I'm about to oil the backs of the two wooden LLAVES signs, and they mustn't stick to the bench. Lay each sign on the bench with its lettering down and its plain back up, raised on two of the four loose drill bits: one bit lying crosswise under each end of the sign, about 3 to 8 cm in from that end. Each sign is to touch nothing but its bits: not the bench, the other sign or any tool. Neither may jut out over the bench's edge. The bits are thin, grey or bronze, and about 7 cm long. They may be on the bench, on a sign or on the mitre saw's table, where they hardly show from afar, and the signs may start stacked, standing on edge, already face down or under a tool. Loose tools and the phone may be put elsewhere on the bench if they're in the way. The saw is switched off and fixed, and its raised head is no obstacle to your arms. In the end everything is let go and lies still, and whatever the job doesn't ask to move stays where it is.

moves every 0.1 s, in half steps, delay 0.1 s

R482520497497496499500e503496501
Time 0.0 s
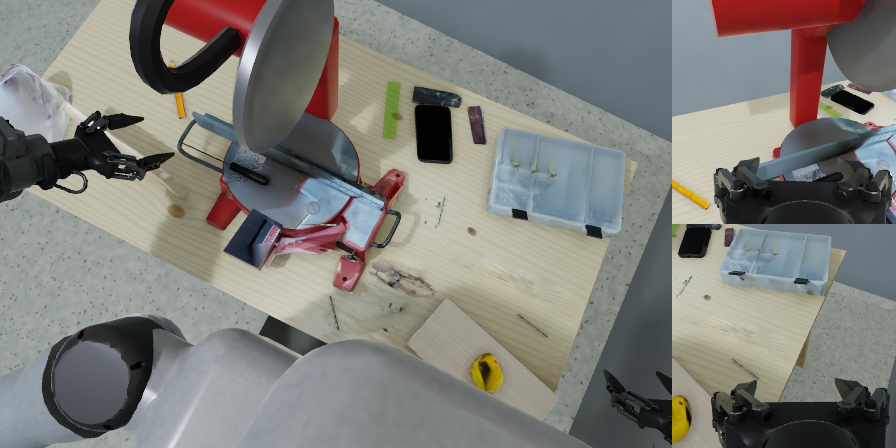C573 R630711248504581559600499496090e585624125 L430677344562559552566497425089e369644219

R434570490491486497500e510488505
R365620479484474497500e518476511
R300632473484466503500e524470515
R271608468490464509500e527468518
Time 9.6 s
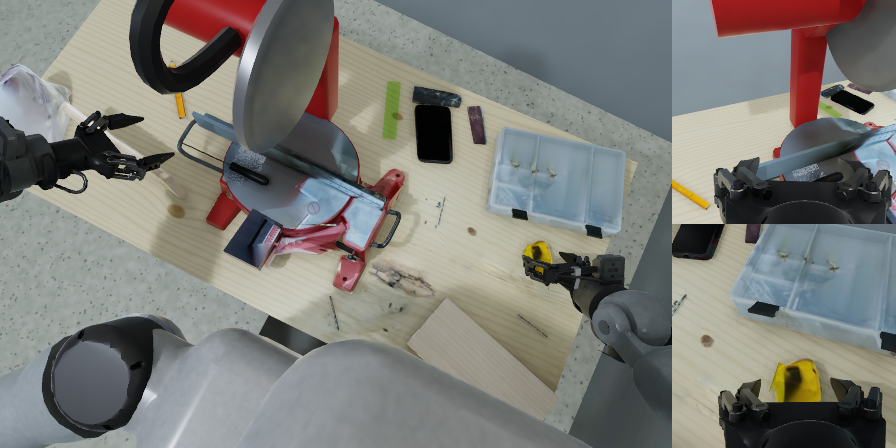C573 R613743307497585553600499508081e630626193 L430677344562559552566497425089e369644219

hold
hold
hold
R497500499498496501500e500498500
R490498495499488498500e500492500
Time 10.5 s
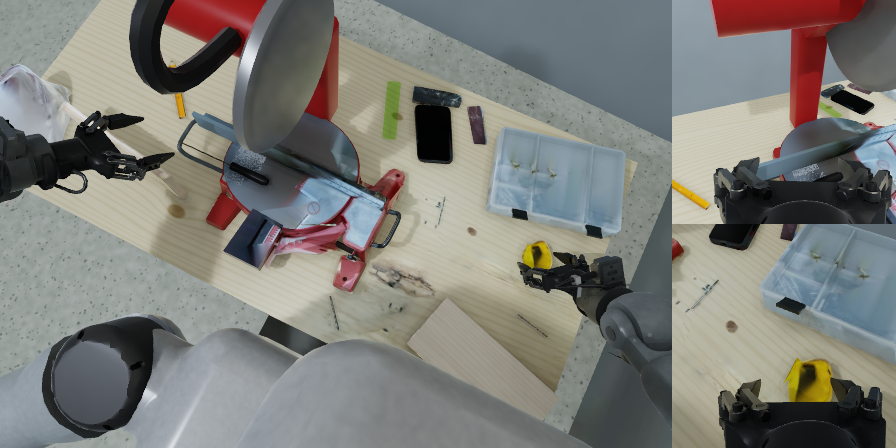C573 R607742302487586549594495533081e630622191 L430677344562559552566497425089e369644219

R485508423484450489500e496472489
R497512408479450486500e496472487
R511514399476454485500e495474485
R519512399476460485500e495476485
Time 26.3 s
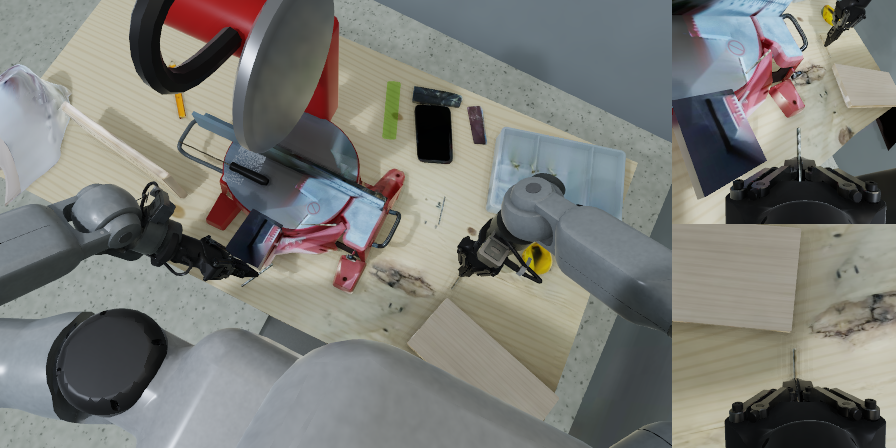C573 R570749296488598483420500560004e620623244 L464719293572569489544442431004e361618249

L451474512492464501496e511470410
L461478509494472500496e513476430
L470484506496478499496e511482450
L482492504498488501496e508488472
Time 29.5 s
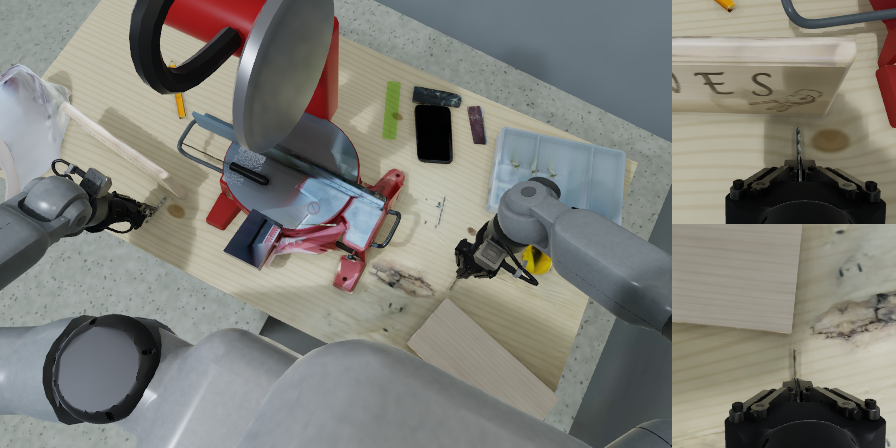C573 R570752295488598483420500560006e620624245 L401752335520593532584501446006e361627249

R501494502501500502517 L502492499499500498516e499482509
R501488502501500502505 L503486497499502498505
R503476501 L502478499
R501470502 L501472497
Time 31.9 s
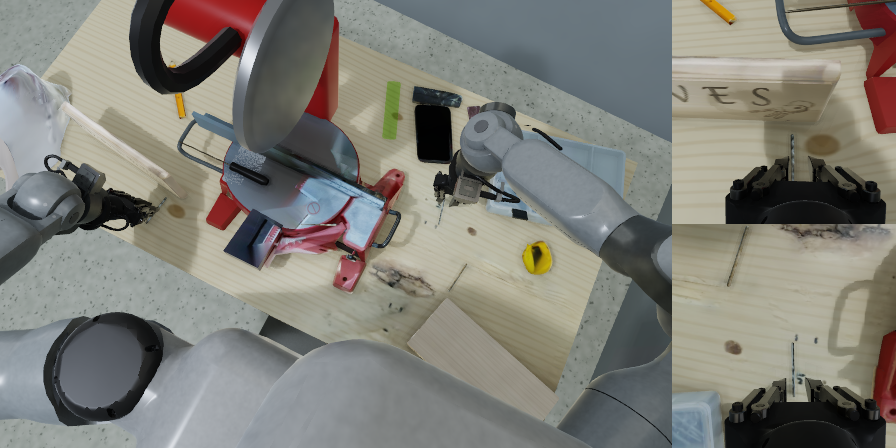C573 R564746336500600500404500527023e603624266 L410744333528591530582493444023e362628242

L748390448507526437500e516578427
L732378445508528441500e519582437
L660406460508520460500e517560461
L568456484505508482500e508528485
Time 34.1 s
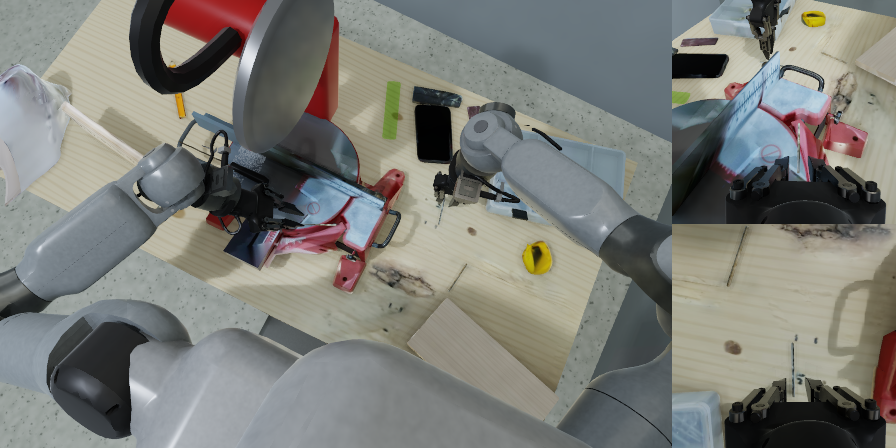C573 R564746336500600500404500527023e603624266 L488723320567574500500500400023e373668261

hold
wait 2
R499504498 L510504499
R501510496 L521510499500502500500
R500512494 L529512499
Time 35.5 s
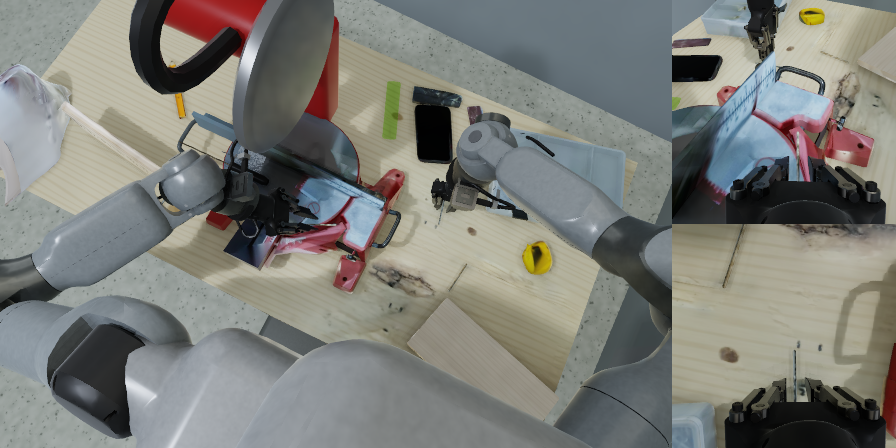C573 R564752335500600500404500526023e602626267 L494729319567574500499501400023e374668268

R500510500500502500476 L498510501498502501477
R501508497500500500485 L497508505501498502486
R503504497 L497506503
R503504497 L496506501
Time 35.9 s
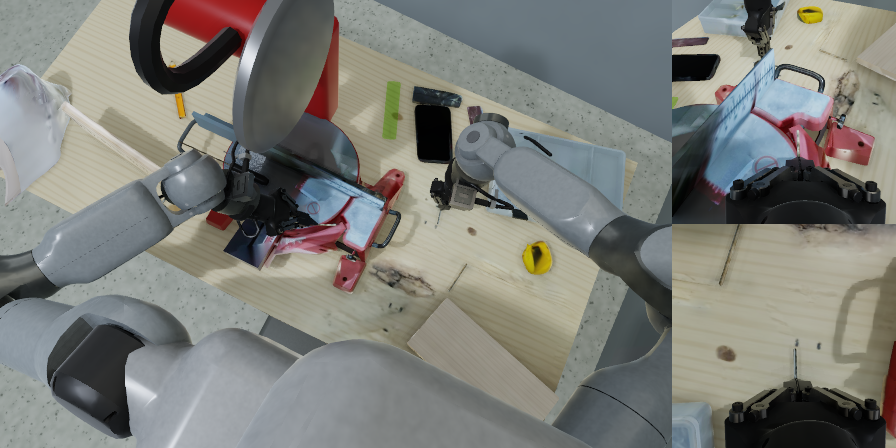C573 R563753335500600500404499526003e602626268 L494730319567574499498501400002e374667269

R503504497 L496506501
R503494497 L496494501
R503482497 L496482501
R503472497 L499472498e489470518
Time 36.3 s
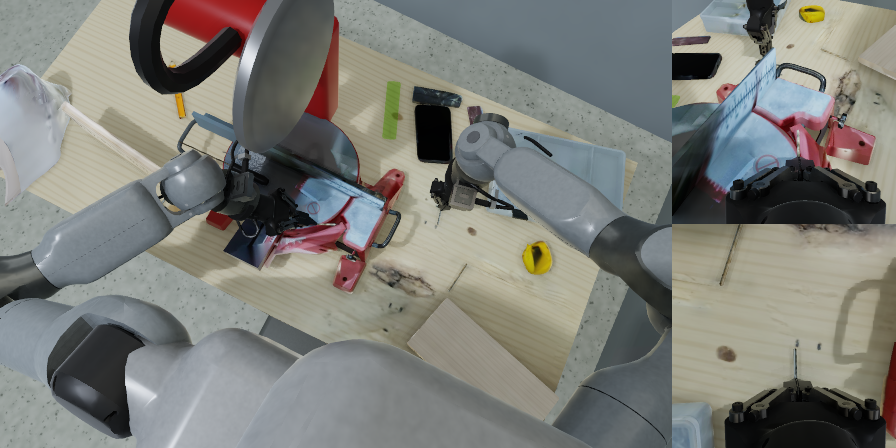C573 R563752334500600500404500526003e602625267 L494729320566575500499500400002e373665269

R503466501 L503466497e486464521
R501466502e501470497 L499470498
R501478502e498478501 L502482499
R503490501 L502492499
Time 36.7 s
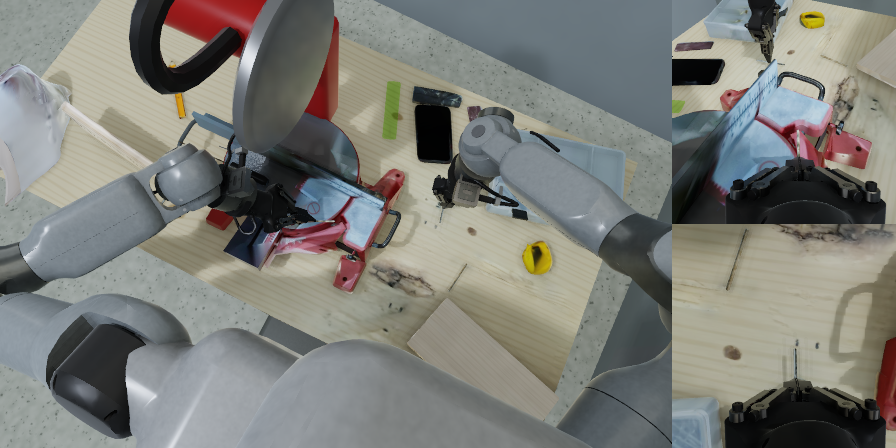C573 R564747335500600500404500527003e602622267 L494724320567575500499501400002e371661271

L501496497
L501496497
L501496497
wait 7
R511500484497502499498e511502490
R543504444495502497498e539506460
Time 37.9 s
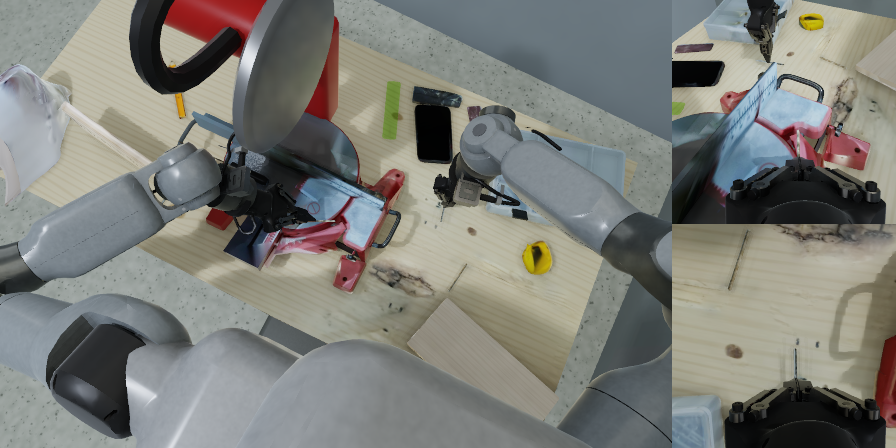C573 R564746334500600500404500527003e605621264 L494724319567574500499500400002e371661271

R578504397492502494498e575512421
R598502363491504492498e593516385
R590494357492506494498e590518371
R573490375495504497498e572514380
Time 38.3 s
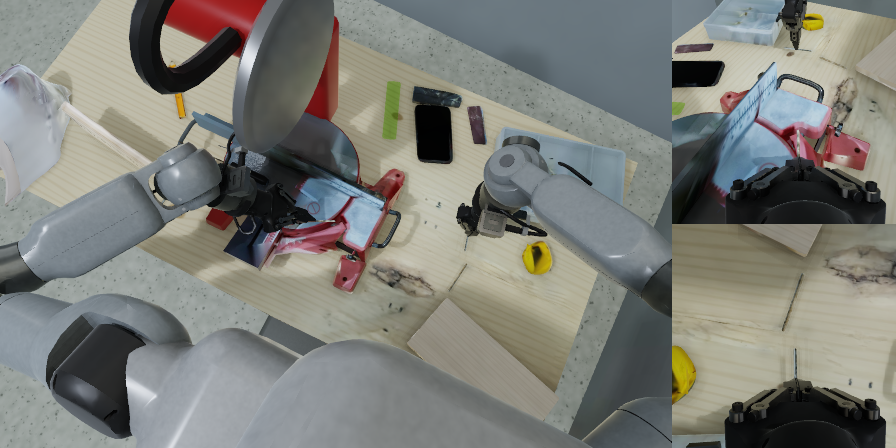C573 R580746311505600494404507528003e616623250 L494724319567574500499500400002e371661271

R547492417497504499498e545510414
R523496461e520506458
R508500491
R504500501
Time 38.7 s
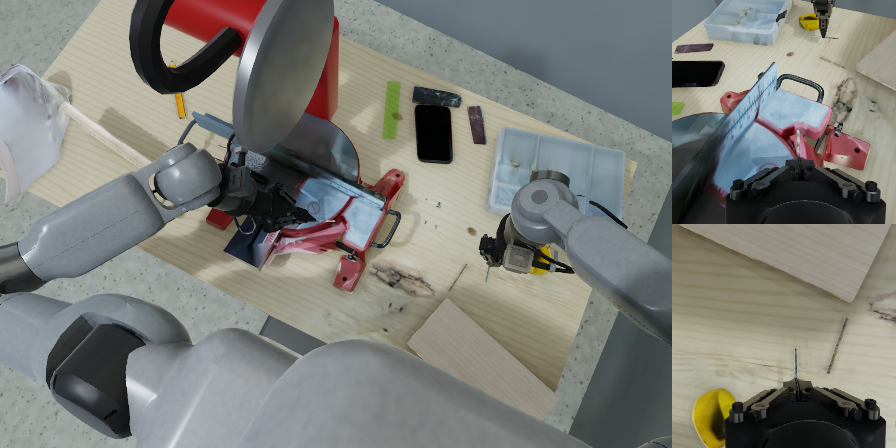C573 R585745301505600493405507529003e624625237 L494724319567574500499500400002e371661271

R504500499
R504500499
R504500499
R504500501
R504500501
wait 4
R508502491502502499498e506504485
R524502469503508503498e518508452
R541504438502518506498e531514410
R558502414504528507498e535518371
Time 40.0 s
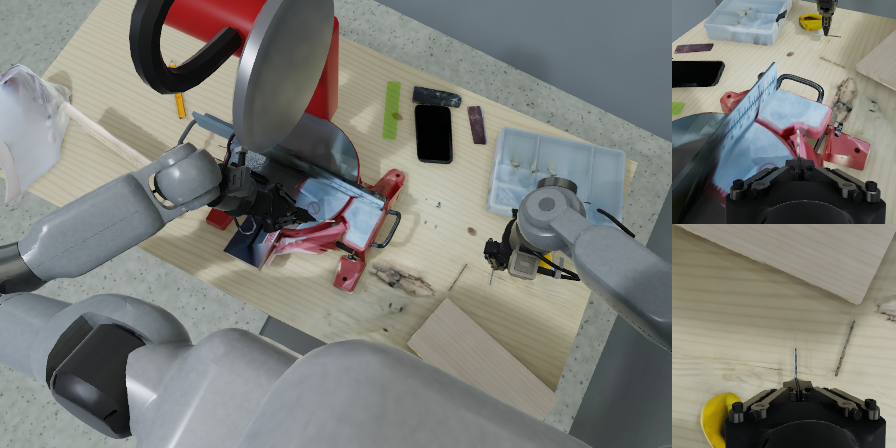C573 R590745296504600494406506534003e626626227 L494724319567574500499500400002e371661271

R568500398506534506498e530518343
R567496390506534506498e519514334
R561494396506532504498e504508345
R547492413505528503498e494504372
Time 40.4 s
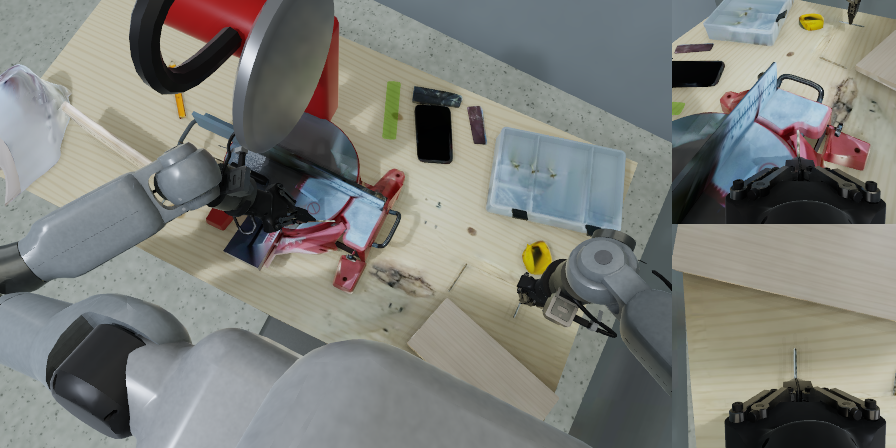C573 R602745276500600498415501553003e630629203 L494724319567574500499500400002e371661271

R527494443504518501498e492500416
R510496473502508499498e496500461
R500498494
hold
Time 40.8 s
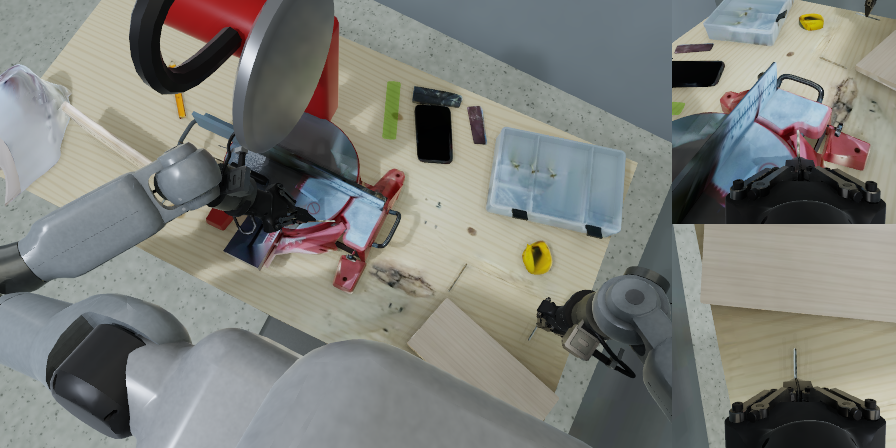C573 R606744269500600500420500560003e630629189 L494724319567574500499500400002e371661271

hold
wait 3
L501500502497500497498e501506497
L498496507491494490498e504518480
L491494518484486482498e508536455
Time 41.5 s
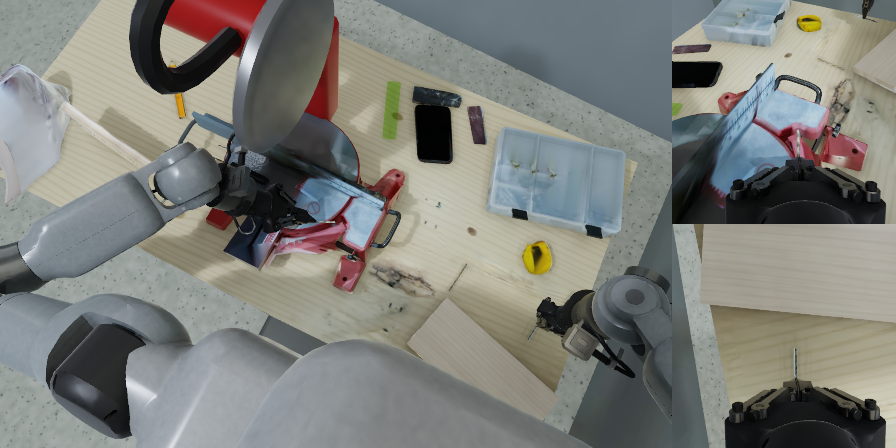C573 R606744269500600500420500560003e630629189 L494723319569572498500497400002e372664268

L476492525477478474498e510548429
L454492534475472468498e516552406
L425494540474464464498e521550386
L390496538473458463498e528542369
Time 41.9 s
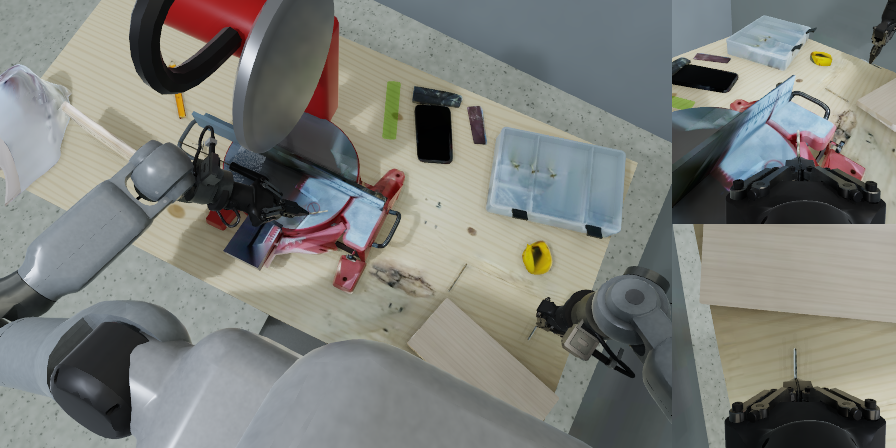C573 R606744269500600500420500560003e630629189 L487719324584555499513479403002e375672251

L354502531475452464498e535530358
L324506516481448466498e542516353
L301510492484448471498e547500356
L293510467491450478498e549486366
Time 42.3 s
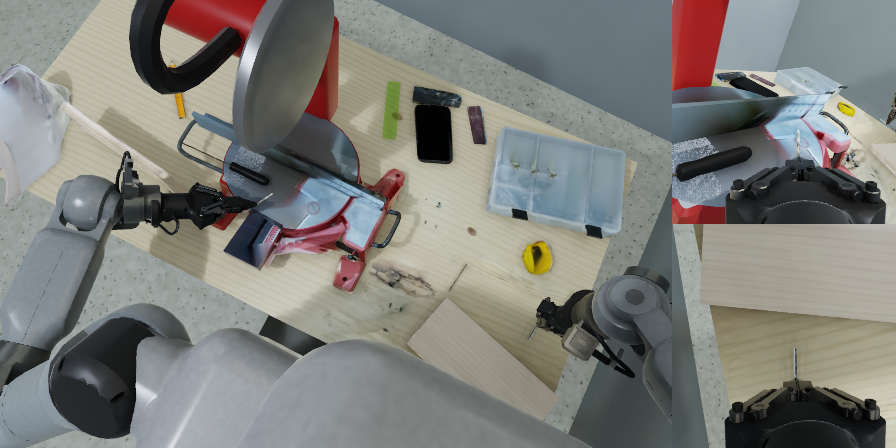C573 R606744269500600500420500560003e630629189 L455718326592533522535459416002e383676224

L302506449495452485498e547478381
L326502439497458490498e543474402
L368498444498468494498e535476427
L418498462499480498498e522484459
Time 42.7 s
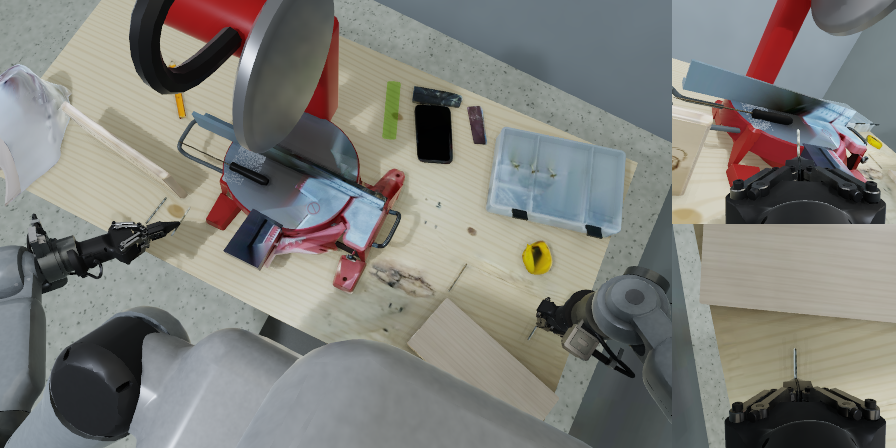C573 R606744269500600500420500560003e630629189 L422718315585526546553454429002e391673205

L465500482500492500498e509494482
L491502497
hold
hold
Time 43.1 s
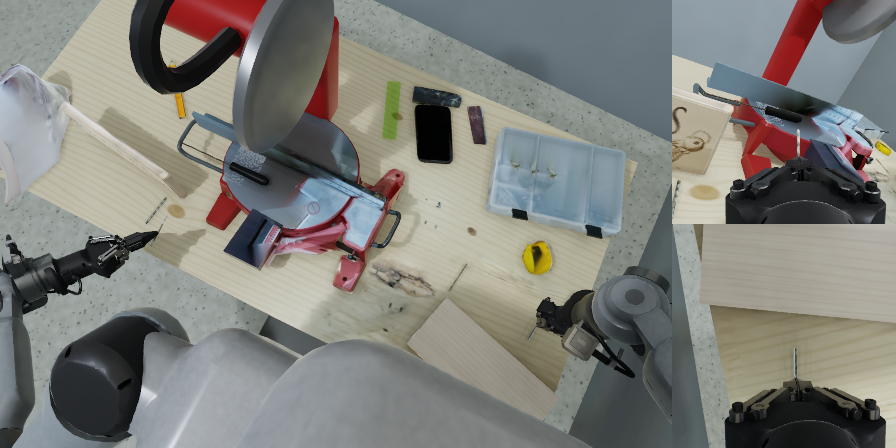C573 R606744269500600500420500560003e630629189 L418717313583526549555453431002e391672204

hold
L481526519496498508498e490504516
L435584570491492530498e467516559
L373636632488486554498e442524612
L315646674490482573498e430520651
L279616686492480578498e436506664
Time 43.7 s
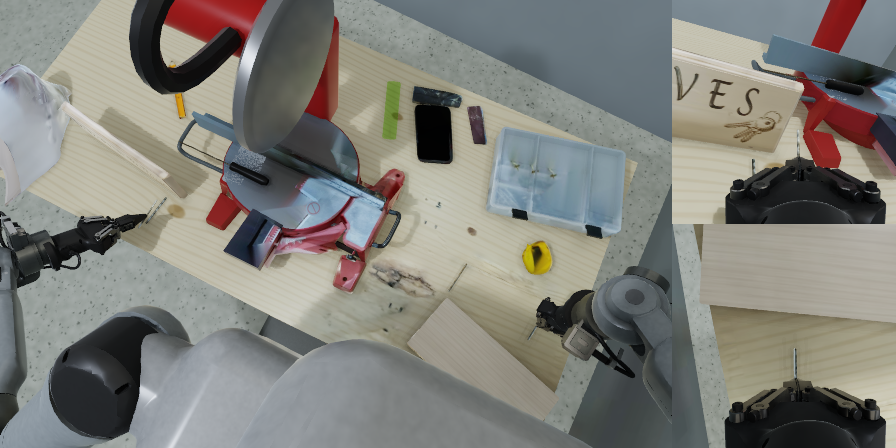C573 R606744269500600500420500560003e630629189 L394741336564556552574473438002e384674219

L286564663498482570498e451492645
L350524606500486546498e472488593
L435510538499492517498e489494537
L486508502
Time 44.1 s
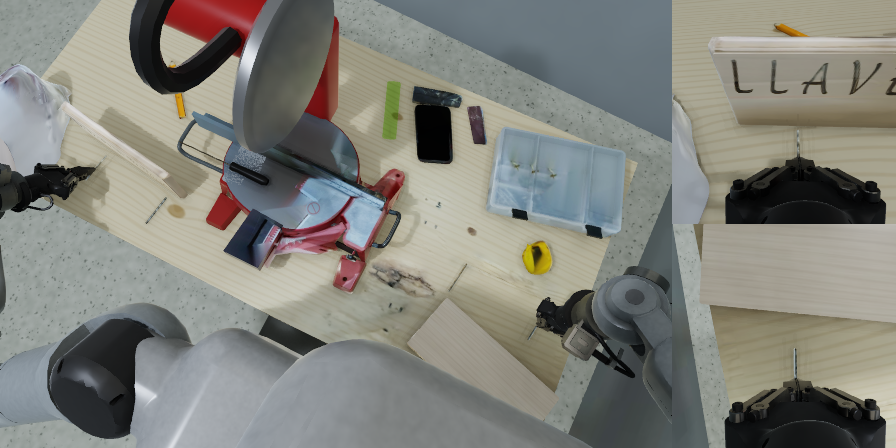C573 R606744269500600500420500560003e630629189 L364748360536574557584500446002e376673240

L499506496
hold
hold
R500512500 L499506498
R500524500 L499510498
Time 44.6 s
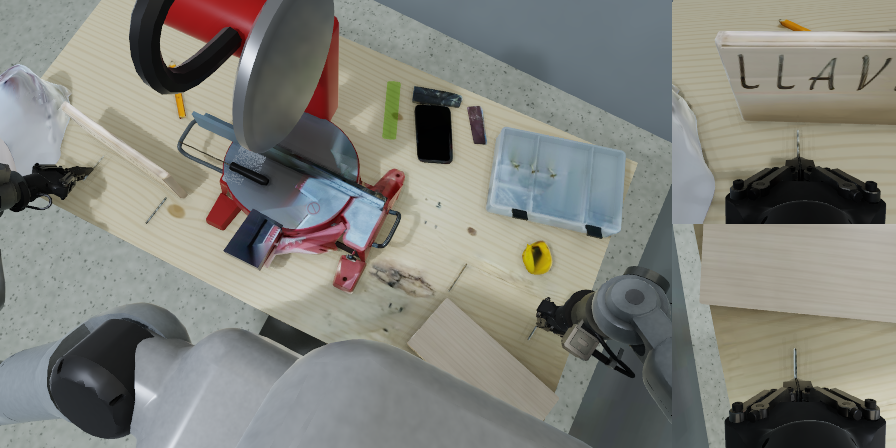C573 R606744269500600500420500560003e630629190 L364749359536574556584500446002e376673241

R500532500 L500512500
R499534498 L500512500
R499534498 L500512500
R501532497 L500512500
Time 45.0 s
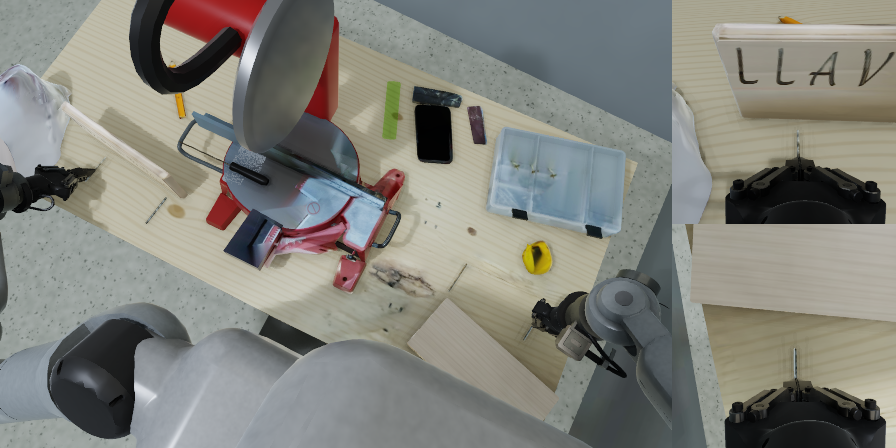C573 R606750269500600500420500560003e630630191 L364751359536574556584499446002e376674241

R502518499500500500522 L499506498500500500522
R502506499500500500522 L499502498500500500522
R501494502500500500517 L497494499501500502518
R503488501500498500505 L497488499501500502505
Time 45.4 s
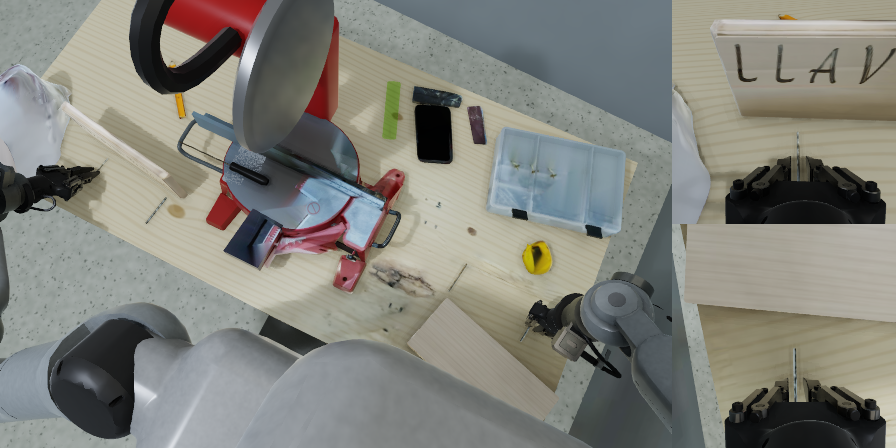C573 R606752269500600500420500560023e630631192 L364751359536574557584500446022e376674241

R503478501 L499480498
R503470501 L501474497
R501470504e501484496 L502474499
R501470504e501482496 L502472499
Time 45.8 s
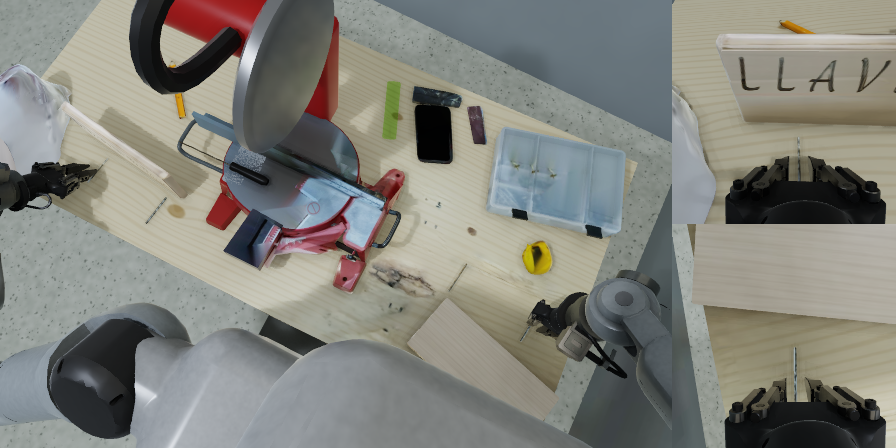C573 R606748269500600500420500560023e630630191 L364747359536574557584500446023e375672240

R503470501 L502472499
R503468501 L500468500
R503468501 L500468500
R503468503 L500468500
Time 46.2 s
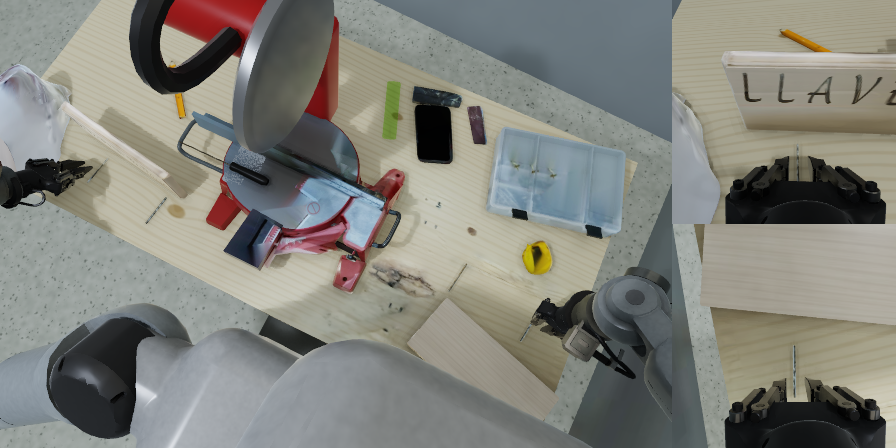C573 R606742269500600500420500560023e630627189 L364741359536574557584500446023e375671239

R503468503 L502468499
R501468504 L501468502
R501468504 L501470502
R501480504 L501482502
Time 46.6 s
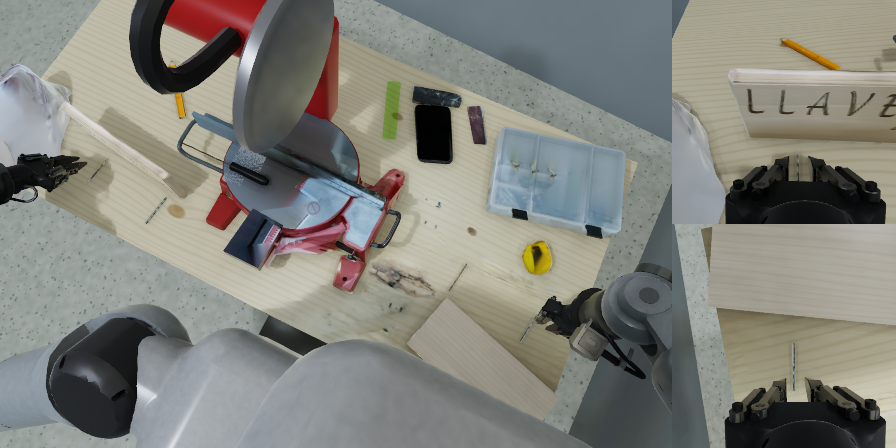C573 R606736269500600500420500560023e629626187 L364735359536574557584500446023e374669238

R503492503 L502494499
hold
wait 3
L496486501500508506500e491486505
L492454509502530525500e473452519
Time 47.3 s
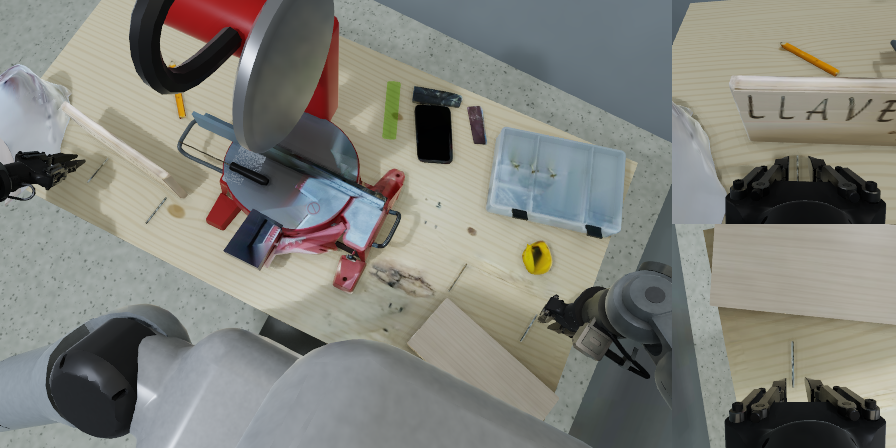C573 R606735269500600500420500559023e629626187 L364734359536575556583501445023e372665240

L499416523503562547500e452410541
L525398532498590566500e445378569
L557412527490610573500e453364593
L585442516481622571500e472370614
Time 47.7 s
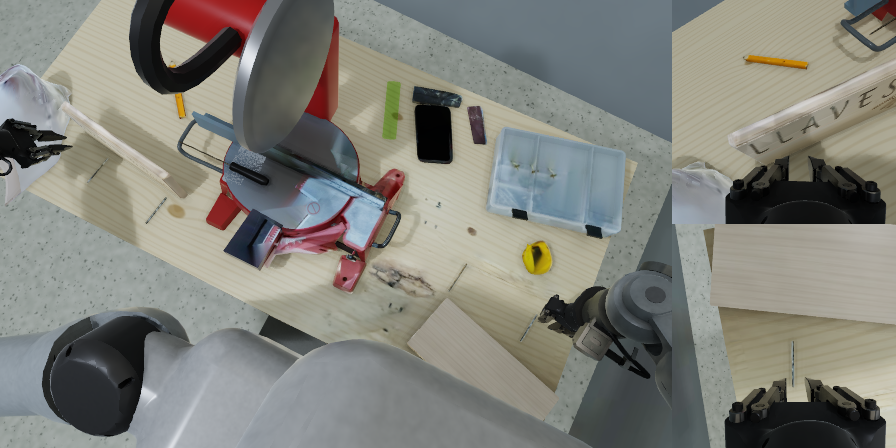C573 R606735269500600500420500559023e629626187 L367717363528589535533525409023e365648251

L597476506475622565500e495394626
L592502497472610556500e512424620
L575516490474588542500e519452601
L546516491483554525500e517476564
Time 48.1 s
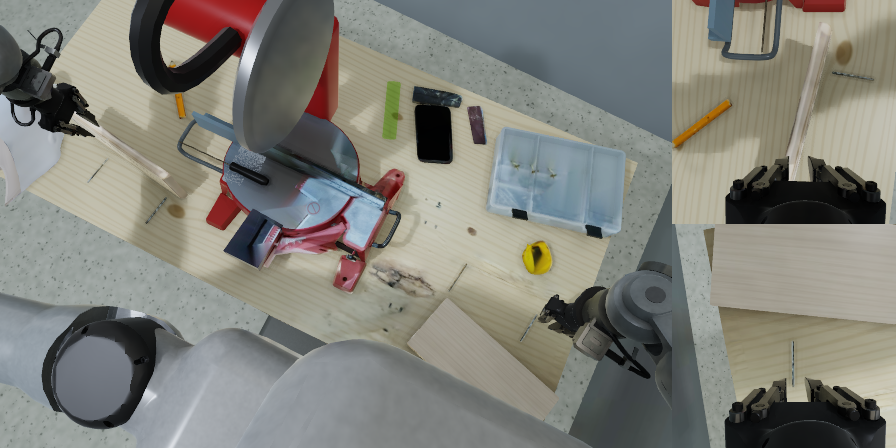C573 R606735269500600500420500559023e629626187 L385715364504600504451505413023e364630271

L517508494492522509500e508492525
hold
hold
hold
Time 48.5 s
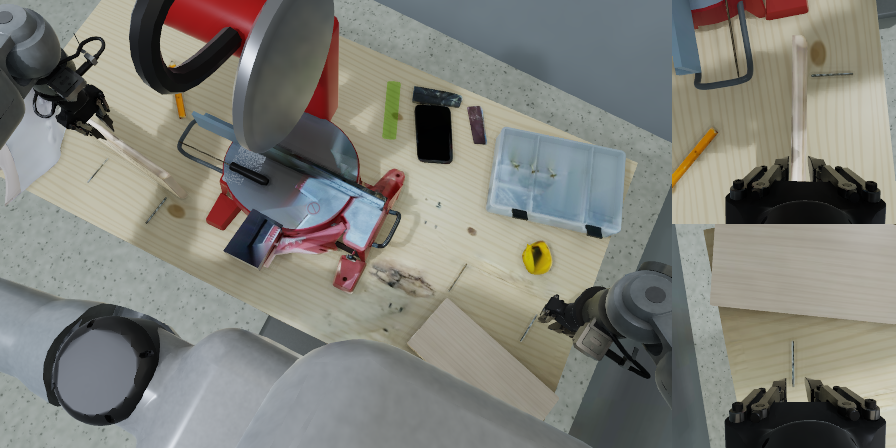C573 R606735269500600500420500559023e629626187 L387716363500600500443500418023e365628277

hold
L496504501501500502529
L494508502501500502529
L496514501500498500521
L498516501500498500505
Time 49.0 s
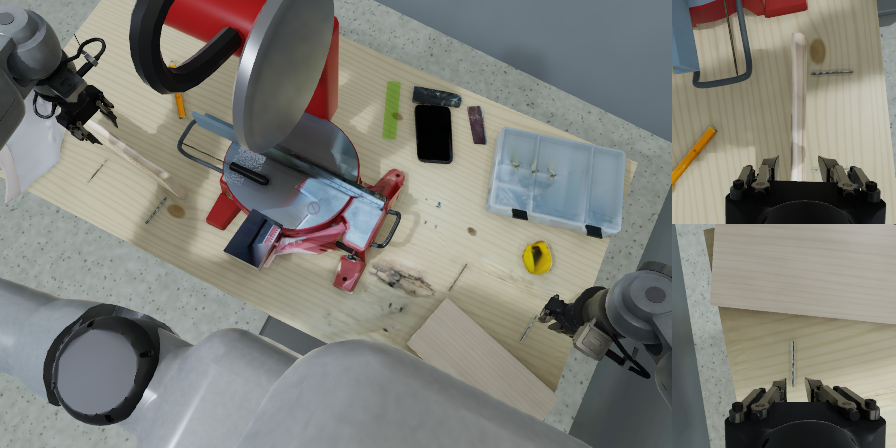C573 R606735269500600500420500559023e629626187 L387717363500600500443500418050e365628277

L500522500
L500528500
L497532499
L497532499
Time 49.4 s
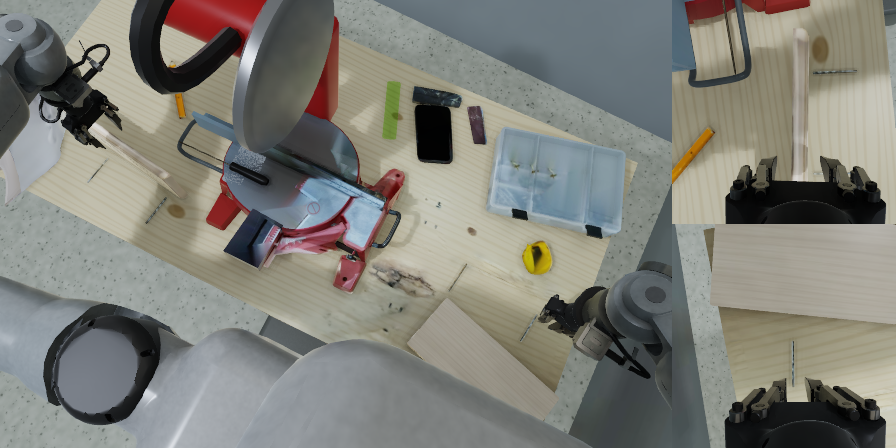C573 R606735269500600500420500559023e629626187 L387722363500600501444501417051e365628278

L497532499
L497532499
L497524499
L498512501498500501460
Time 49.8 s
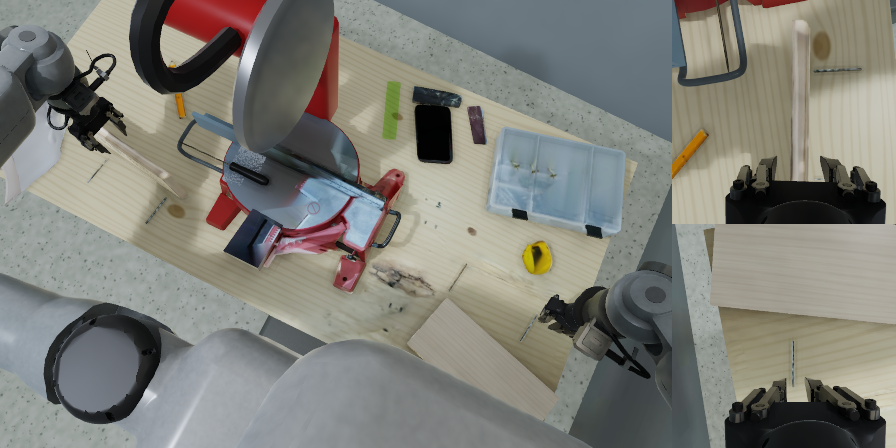C573 R606735269500600500420500559023e629626187 L387728363500600500444500417051e366627280

L499504503500500500460
L500502500500500500460
L499502498500500500478
L499502498500500500481
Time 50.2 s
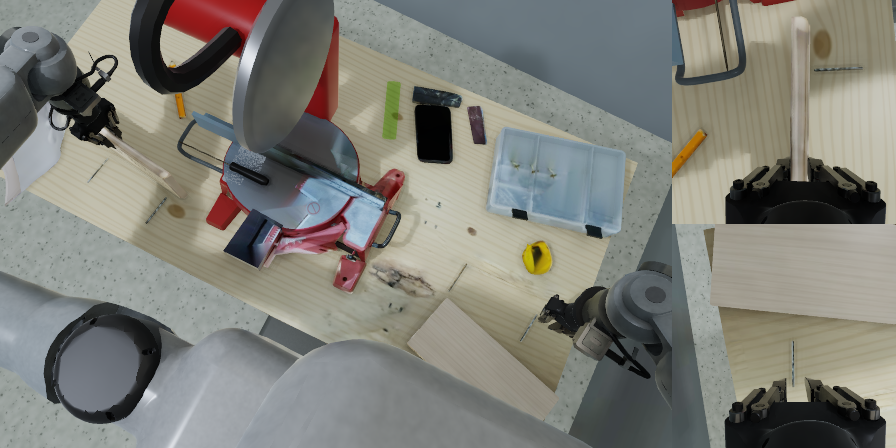C573 R606735269500600500420500559023e629626187 L387728364500600500444500417019e366627279

L499502498500500500481
L499502498500500500481
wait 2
L498498494505500496490
L496494489512500492490
L496494480520498485490
L499494477525498481490
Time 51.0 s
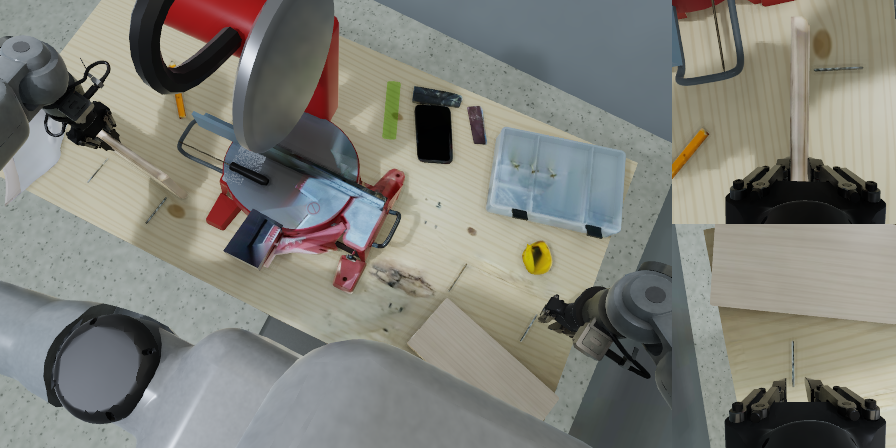C573 R606735269500600500420500559023e629626187 L386728361505599509444510418019e364627271

L501496477527498481490
L503498478526500483490
L504498486516500491490
L505500490514500491490
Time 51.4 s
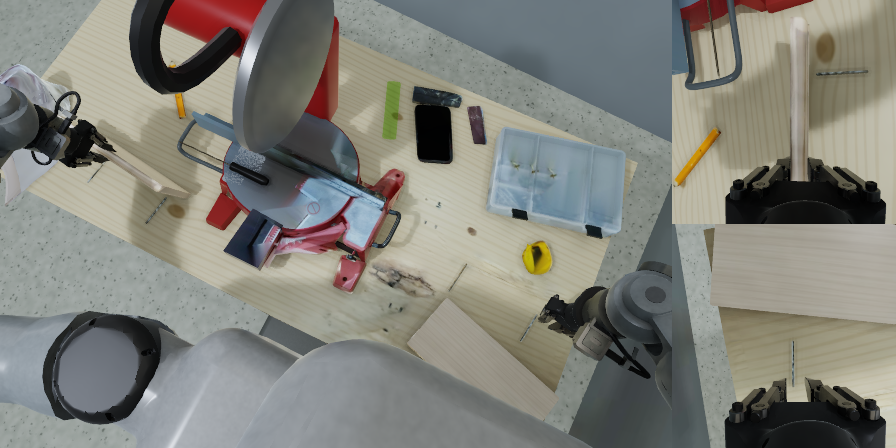C573 R606735269500600500420500559023e629626187 L384728356515596524448529420019e361628254

L506500492519500487490
L498502486515498489490
L499502490513498489490
L504504492516500491490
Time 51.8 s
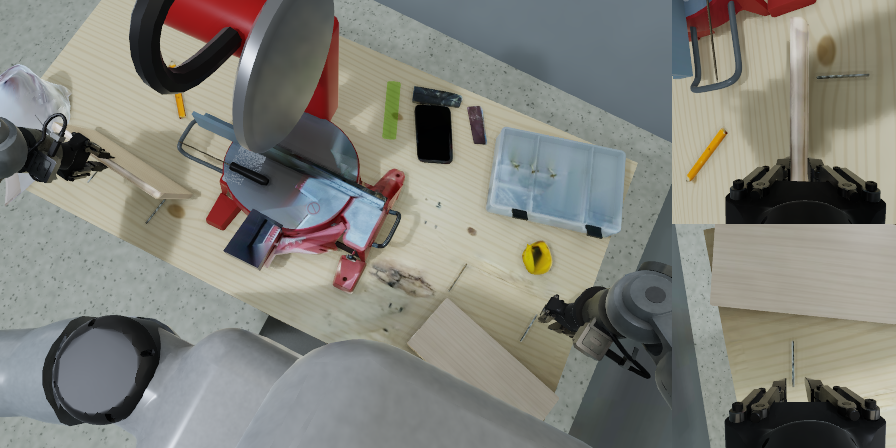C573 R606735269500600500420500559023e629626187 L385729355523591535450541424019e361629245

L501504489516500491490
L501504491512500492490
L502504493510500492490
L503504495510500492490
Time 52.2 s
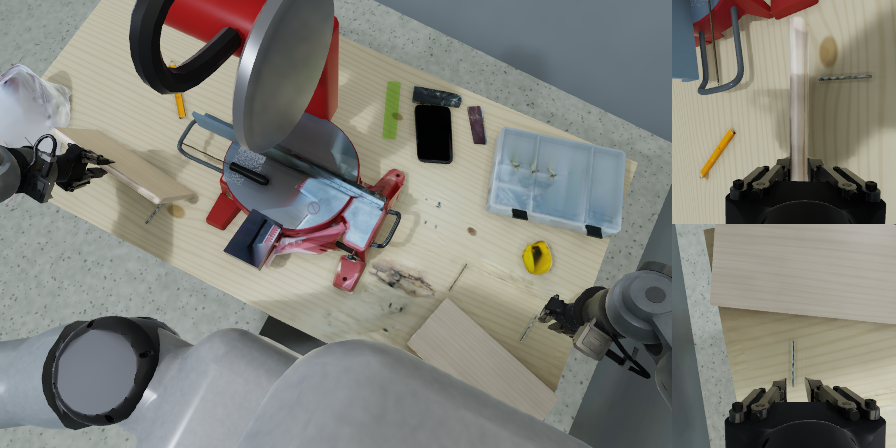C573 R606735269500600500420500559023e629626187 L384730353527586543453551428019e362630238

L503504495508500493490
L503504495508500493490
L500504494508500493490
L498504494507498496490e501494489
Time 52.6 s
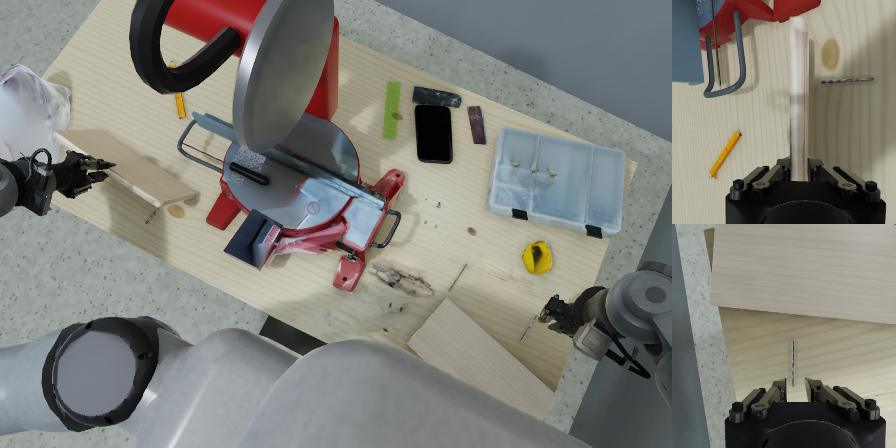C573 R606735269500600500420500559023e629626187 L385731351531582549456558432019e362631234

L497504497507498496490e500490494
L496506495507500496490
L494506496507500496490
L494506496505500496490
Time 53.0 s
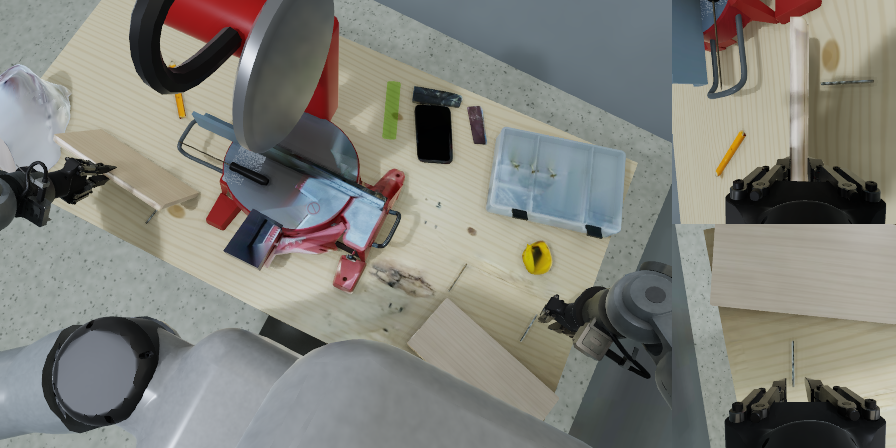C573 R606735269500600500420500559023e629626187 L385732350534578553458563435019e363631232

L494508496505500496490
L494508496507500496490
L494508496505498496490e499494498
L497506497e499488503
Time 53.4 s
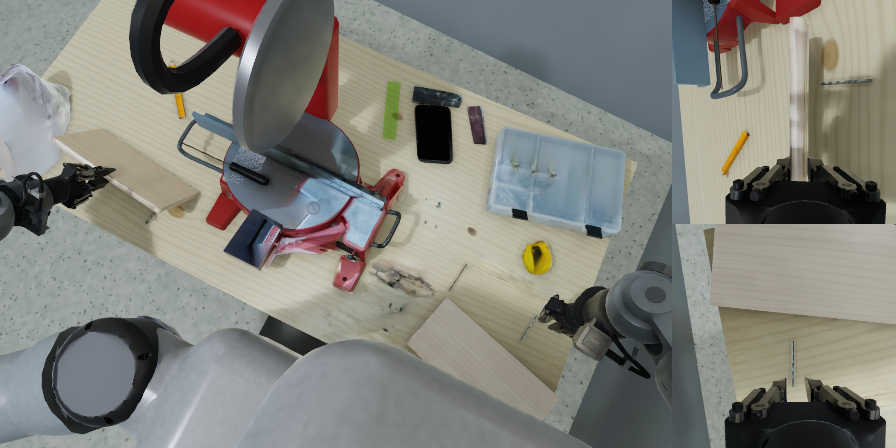C573 R606735269500600500420500559023e629626187 L384733350536574557460567438019e363632230

L497504497
L497502499
L497502499
L497502499
L497502499
L496502499
L497502499
hold
L497502499
L497502499
L497502499
hold
L497502499500500500515
L497502499500500500515
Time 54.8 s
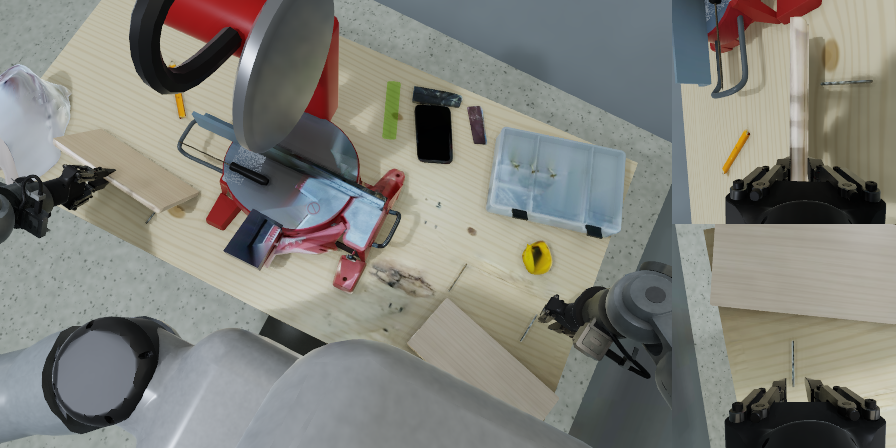C573 R606735269500600500420500559023e629626187 L384733349536574556460567437020e363631230

L498500501500500500513
L502494508502500499505
L504492507
L505492509
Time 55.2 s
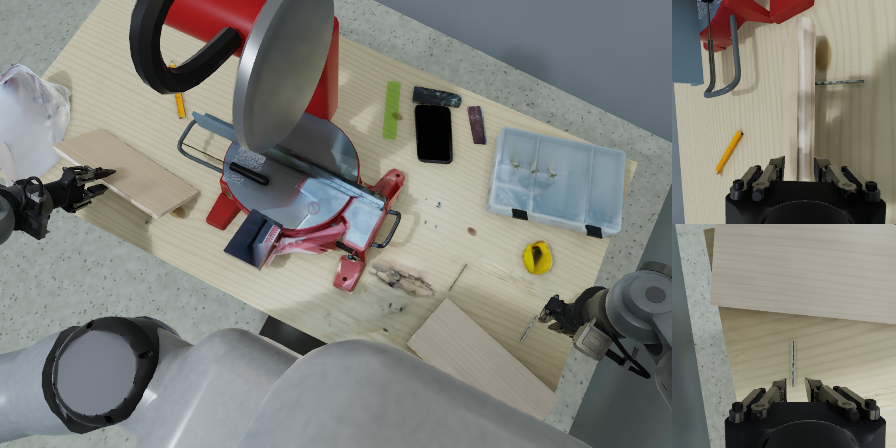C573 R606735269500600500420500559023e629626187 L383735348535575555460566436033e363631230

L505490509
L505490509504500499518
L505490509504500499518
L501500504504502499513
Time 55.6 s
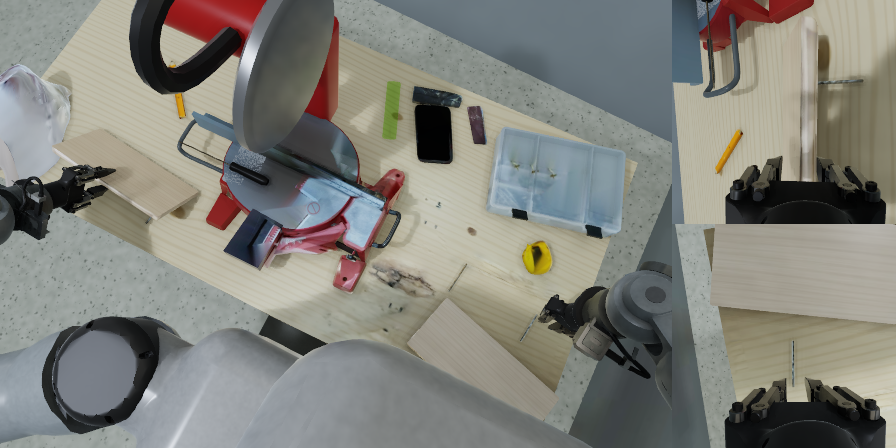C573 R606735269500600500420500559023e629626187 L383735348535575555460566436048e363631230

L497508497
L492516490e497492505
L492516490e498490507
L492520490
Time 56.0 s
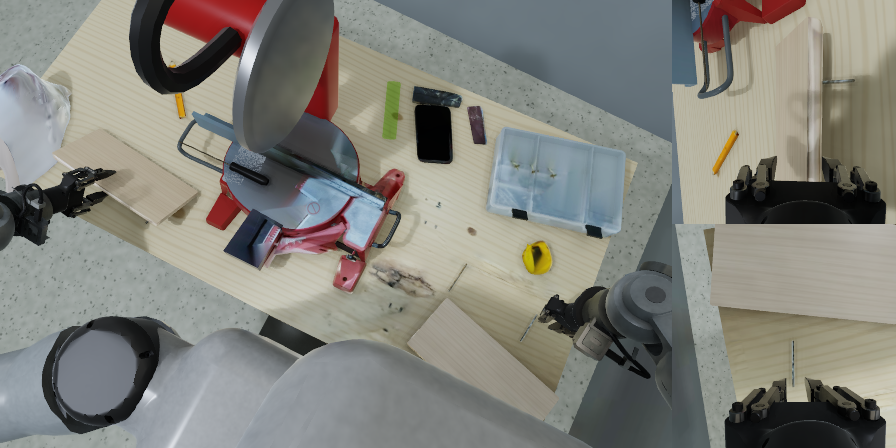C573 R606735269500600500420500559023e629626187 L381738345536575556459566437051e363631231

L496518495
L497518497
L497518499
L496514501e496498514
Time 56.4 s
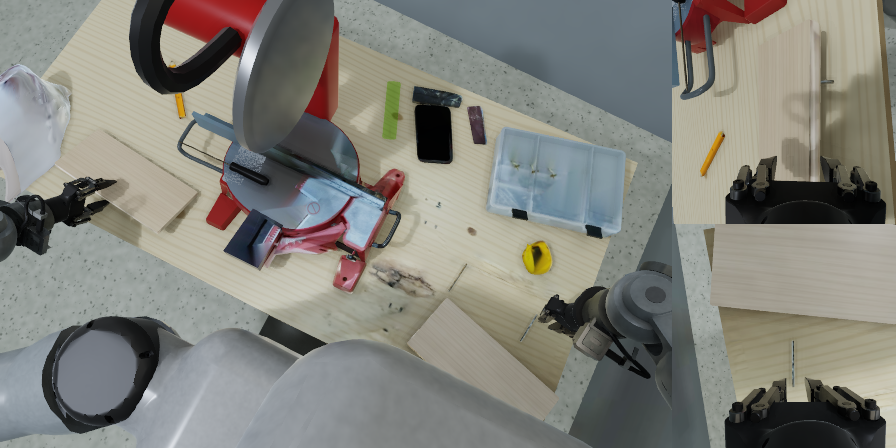C573 R606735269500600500420500559023e629626187 L380744342536575555459566437051e363631232

L499510504e495494516
L501510504
L501512504
L499504504
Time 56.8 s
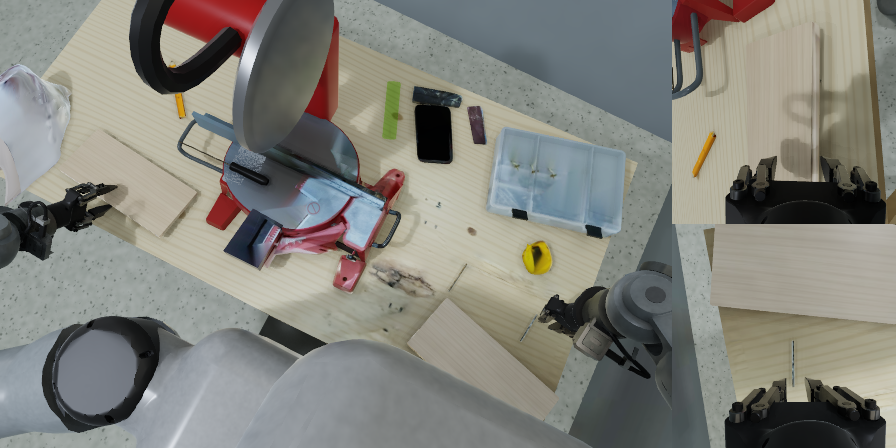C573 R606735269500600500420500559023e629626187 L379747341536575555459566437051e363630233

L499498503
L498494501
L497496497
L493496492e498486501
